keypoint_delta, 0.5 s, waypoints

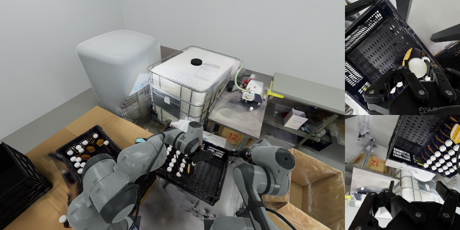R 395 730 378, 0 87 50, -100 -2 5, 87. L 163 897 392, 8 98 -19, -93 0 -38, 37. Camera 1228, 2 73 68, 100 -3 0

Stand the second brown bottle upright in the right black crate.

L519572503536501514466501486
